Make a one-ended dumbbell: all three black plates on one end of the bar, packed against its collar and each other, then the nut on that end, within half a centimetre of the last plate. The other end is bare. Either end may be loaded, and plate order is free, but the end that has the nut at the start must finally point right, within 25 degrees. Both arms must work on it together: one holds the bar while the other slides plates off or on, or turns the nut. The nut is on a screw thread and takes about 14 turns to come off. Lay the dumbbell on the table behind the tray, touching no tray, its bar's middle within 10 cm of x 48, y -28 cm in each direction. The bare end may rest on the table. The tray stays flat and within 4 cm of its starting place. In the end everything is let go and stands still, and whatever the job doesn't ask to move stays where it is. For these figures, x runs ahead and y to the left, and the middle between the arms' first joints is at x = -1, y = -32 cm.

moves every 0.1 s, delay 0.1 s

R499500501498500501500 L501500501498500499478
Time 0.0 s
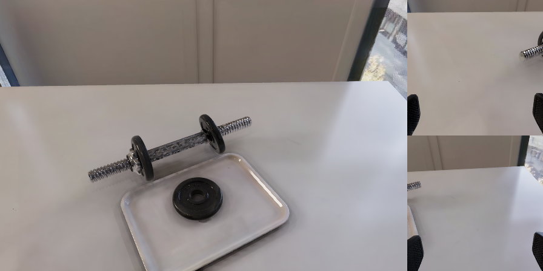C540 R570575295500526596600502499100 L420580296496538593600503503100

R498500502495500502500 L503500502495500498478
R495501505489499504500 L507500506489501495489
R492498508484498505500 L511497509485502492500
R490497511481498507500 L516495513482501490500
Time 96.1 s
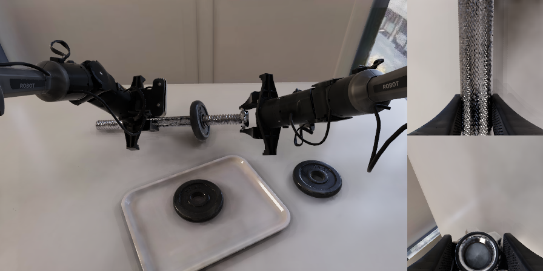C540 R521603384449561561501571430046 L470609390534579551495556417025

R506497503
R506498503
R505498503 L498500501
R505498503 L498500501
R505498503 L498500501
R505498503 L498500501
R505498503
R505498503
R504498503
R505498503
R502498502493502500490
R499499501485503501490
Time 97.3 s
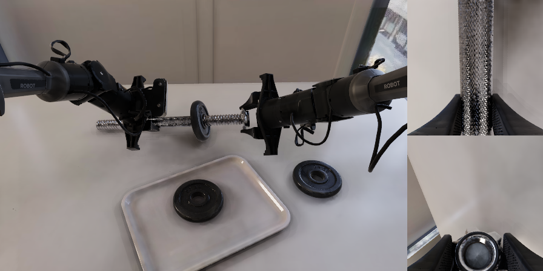C540 R521603384449561560502571429046 L470609390534579551495556417025

R499498501486503502490
R501499501484504502490
R502499501481504503490
R503498502493503502490
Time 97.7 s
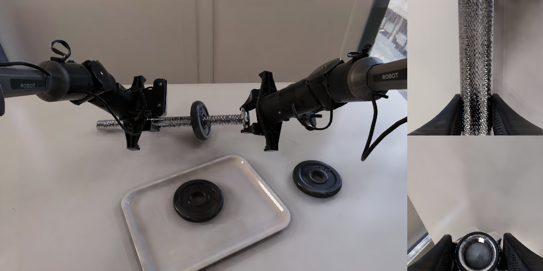C540 R521603383450571549500556417046 L471609390534579551495555417025

R505497502507500499490
R506497504520498498490 L498501501
R506496505524498497490 L498500501
R505496505518499497490 L497500502
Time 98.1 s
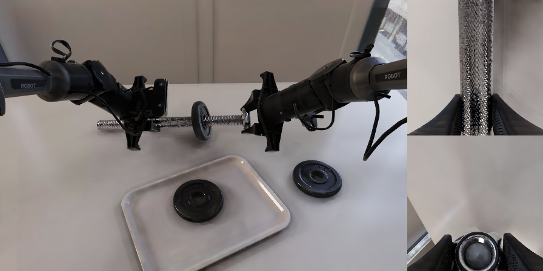C540 R522603383448565556501566425046 L471609390534579551494555417025

R505496505510501498490 L497500502
R504496505504502499490 L497500502
R504497505502503499490 L497500502
R504497504501503499490 L497500502
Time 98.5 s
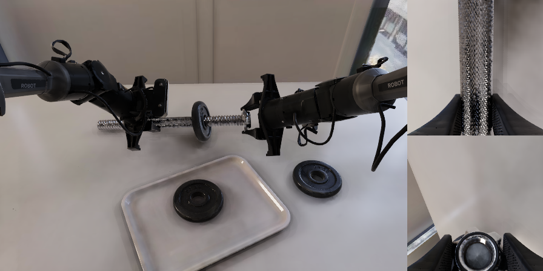C540 R522603383448561559504571430046 L471609390534579550494555417025

R504497504501503500490 L497500501
R504497505501503500490 L497500501
R504497504501503500490 L498500501
R504497504501503500490 L498500501
R504497504 L498500501
R504497504 L498500501
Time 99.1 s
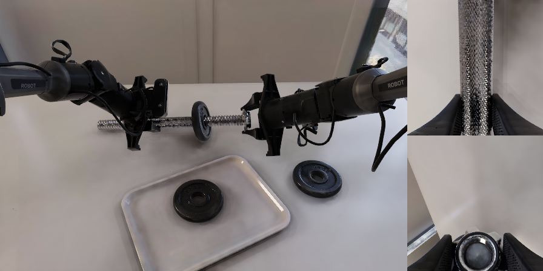C540 R522603383448561560504571430046 L471609390534579550494555417025

R504497504 L498500501
R497499506495503500490 L498500501
R490500507489504501490 L498500501
R486500505488505501490 L498500501
R482500500490503501490
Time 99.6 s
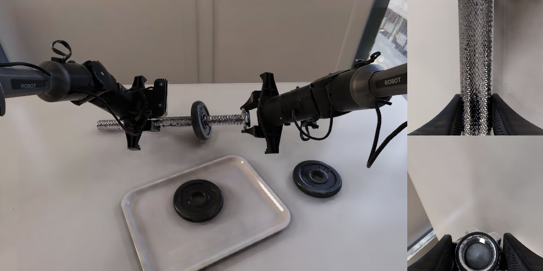C540 R522603384451566556501565424046 L471609390534579551495556417025

R483499499503499501490
R483499499513497500490
R484499499513496499490
R484498499508497500490
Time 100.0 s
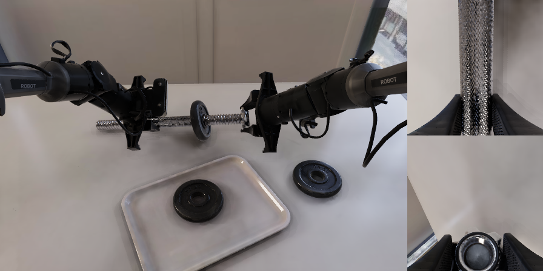C540 R521603384452563561500570429046 L470609390534579551496556417025

R484498498503497501528
R484499497501497501528
R484499496501497501519
R482500495500496502500
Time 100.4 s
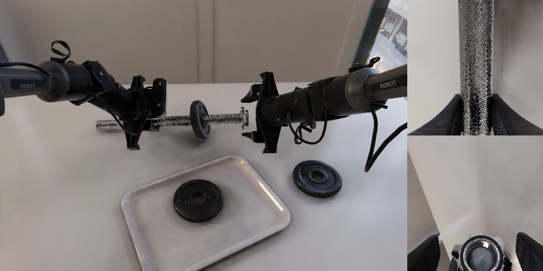C540 R522603386454561564500572431072 L470609390533579552496556417025

R482500494500496502500
R485501495499496501500
R489501496499497501500
R497501499493499502500
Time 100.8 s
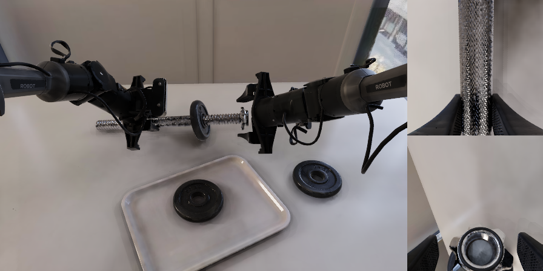C540 R518602384451561563501572431072 L470609390533579552496556417025

R505502501487501502500
R508503502482503502500
R509506500479503501500
R508508499478504501500
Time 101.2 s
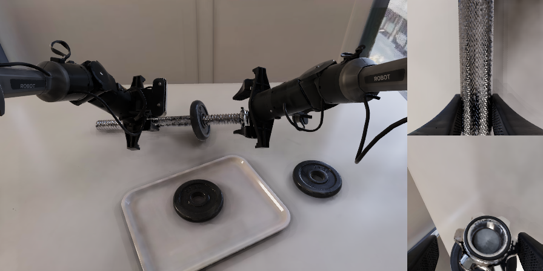C540 R518601385449568554499562421072 L470609390533579552496556417025

R507509497478504501500
R507508498478504501500
R507508498478504501500
R507507499485504500500
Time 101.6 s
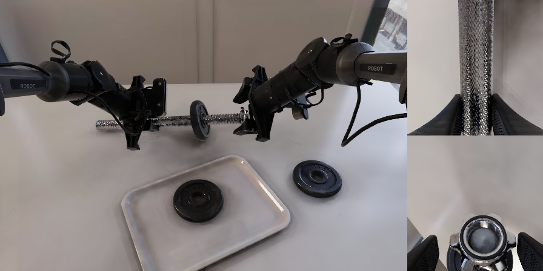C540 R517602384448577538496542409072 L470609390533579552496556417025

R507507499491503499500
R507506500497502499460
R506506502499502499460
R506505502499502499473
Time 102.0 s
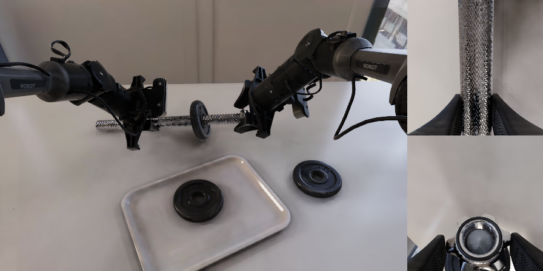C540 R518602383449580533495535406045 L470609390533579552496556417025

R506505503500502499486
R506504503500502499486
R505504503500502500486
R505503503506501499490
R505503503513500498490
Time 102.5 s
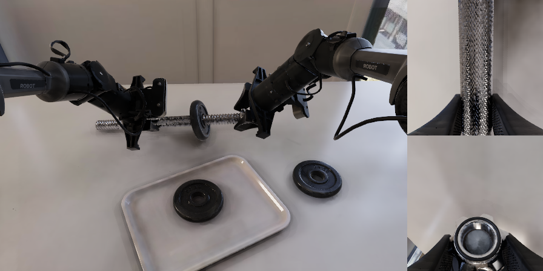C540 R518602383449579533494536407046 L470609390533579551496556417025

R506503504518499497490
R506503504520498497490
R506502504521498497490
R506502504521498496490
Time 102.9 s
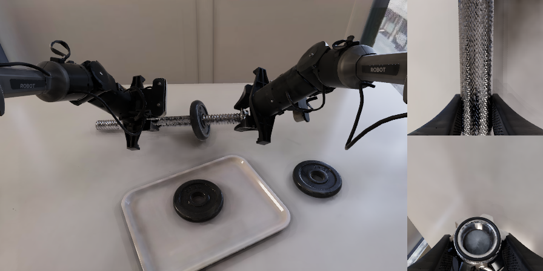C540 R518602383449572547498553415046 L470609390534579551496556417025

R506501504521499496490
R506501504521499496490
R509501505515500497490
R512501505509501497490
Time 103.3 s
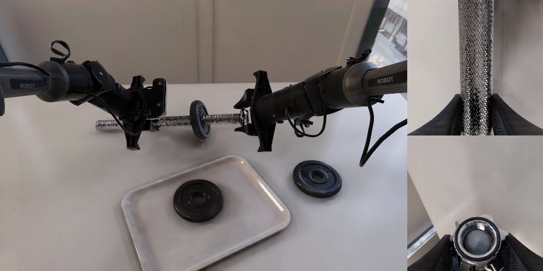C540 R518602383447561559502570429046 L470609390533579551496556417025

R513500505503503498490
R515500504502503498490
R518500504501504498490
R518500504501504498490
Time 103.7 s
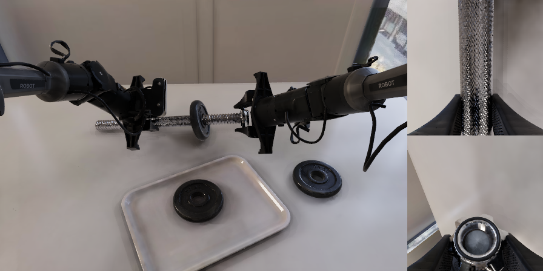C540 R518602383447560560503572431046 L470609390533579551496556417025

R518500505500504498490
R517500505500504498490
R510500502
R499496499
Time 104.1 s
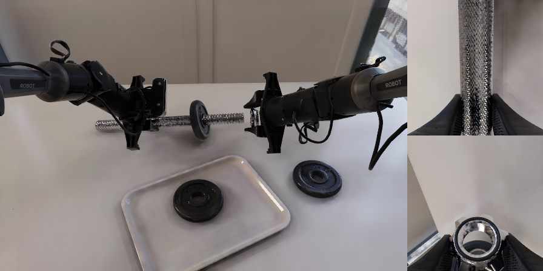C540 R525604385452562562501571430046 L470609390534579551496556417025

R494494498
R494493499
R494493499
R495494499
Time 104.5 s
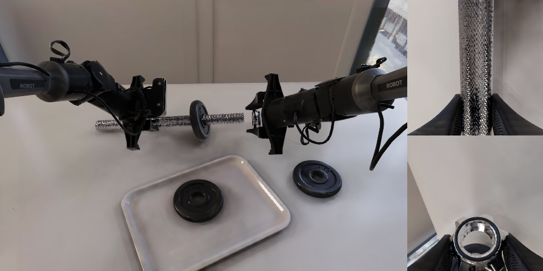C540 R524604385452562562502571430046 L470609390534579551496556417025

R496494500
R498495500
R499497500
hold
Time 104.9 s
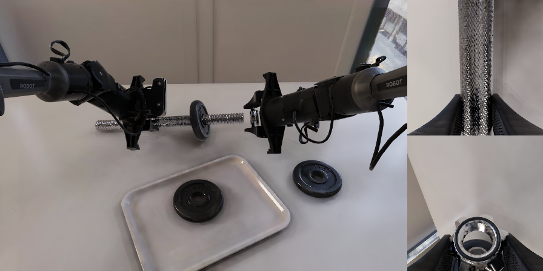C540 R523603385451562562502572430046 L470609390534579551496556417025

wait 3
R501500500501499498490
R503499500502498496490
R507497500504496490490
R510496499506494484490
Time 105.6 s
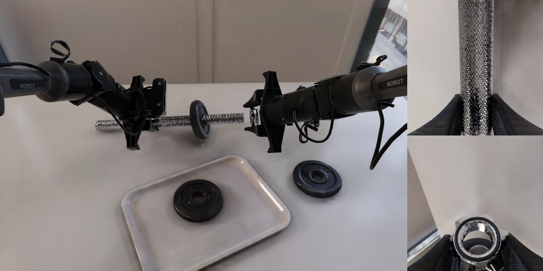C540 R523602385451561562505573431046 L470609390534579551496556417025

R514496499508493479490
R516497499508493477490
R518499499508493476490
R519500499508494476490
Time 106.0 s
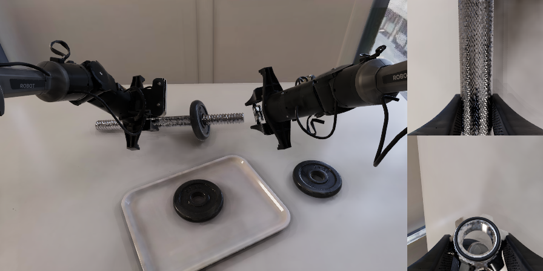C540 R526600384458566562528575439046 L470609390534579551496556417025

R520501498508493476490
R520501499508493477490
R520501499509493477490
R520501500509493477490
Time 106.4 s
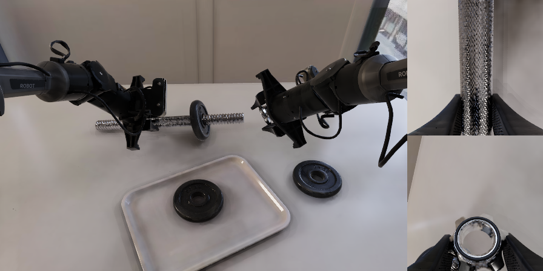C540 R531600382468571563551569449046 L470609390534579551496556417025

R519501500510492477490
R519500500510491477490
R519500500510490477490
R519499501510490477490
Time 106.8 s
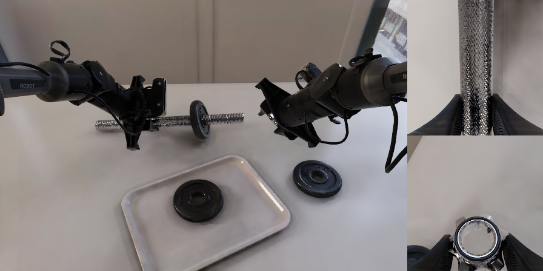C540 R536602380477572565571558460046 L470609390534579551496556417025

R518499501511489478490
R518499502511489478490
R518500502511488479490
R518500502511487479490
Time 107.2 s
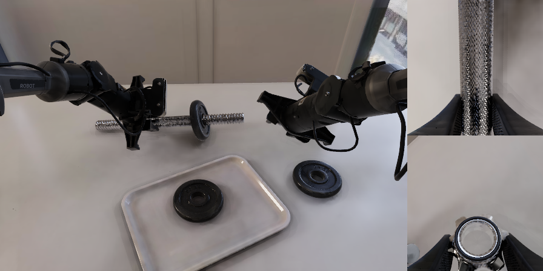C540 R541603378484572568587543475046 L470609390534579551496556417025

R518501502510486479490
R518502503510485480490
R515504504510483481490
R511506504509482483490
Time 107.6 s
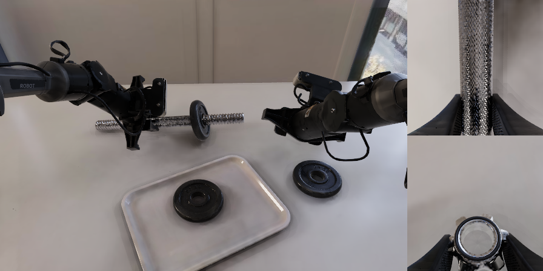C540 R546605377488570570597523494046 L470609390534579551496556417025

R506509505509481485490
R502513504507481486490
R500516504506483489490
R499516503504486492490
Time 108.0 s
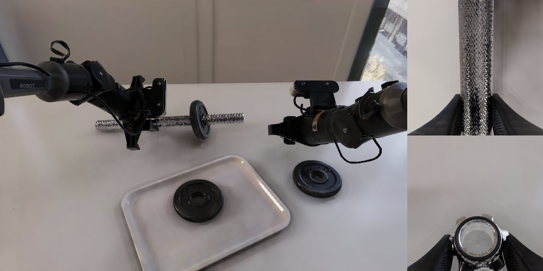C540 R548608378485568572599507514046 L470609390534579551496556417025

R498513503504489495490
R498511502503492497490
R498510502503495499490
R499510502502496500490
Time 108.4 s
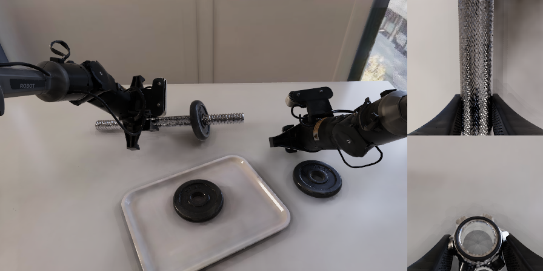C540 R547612378482568571597501523046 L470609390534579551496556417025

R499509503502497501490
R499508502
R499506502
R498504502
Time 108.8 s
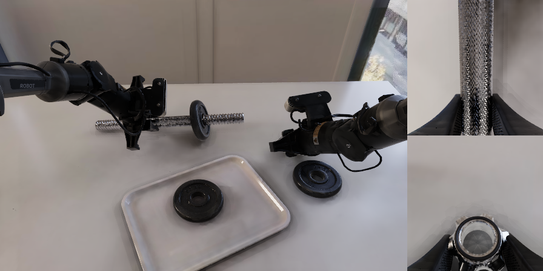C540 R548614378481568571597501525046 L470609390534579551496556417025

R499503503502499501528
R499502502502499501528
R499502502502499501520
R499503502
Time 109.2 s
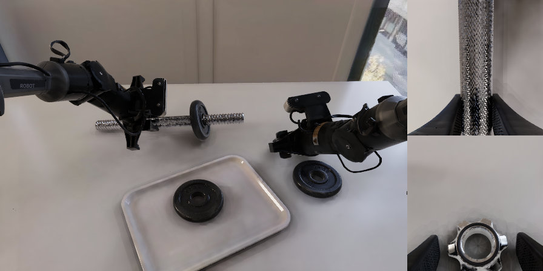C540 R547613378481567572597500526072 L470609390534579551496556417025

R500504501
R501505500
R501504499
R501502499
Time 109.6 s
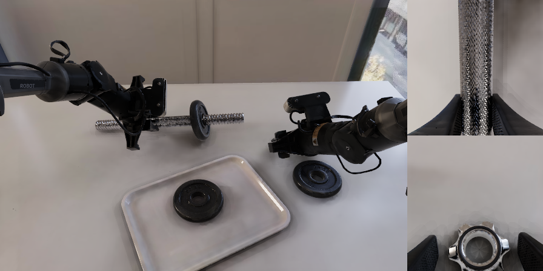C540 R547614379480566572596501526072 L470609390534579551496556417025

hold
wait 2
R501493497501500501500
R501485495503501501500
R503469485505502502528
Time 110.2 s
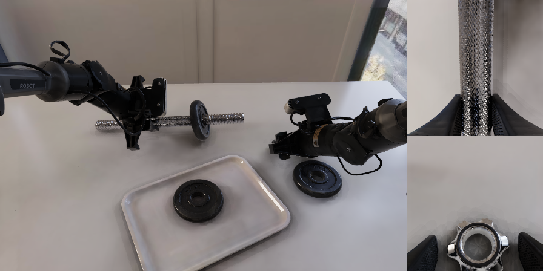C540 R548614377480566572597501526072 L470609390534579551496556417025

R505455477508503502528
R506460468506503502515
R507471463504503501500
R507482460
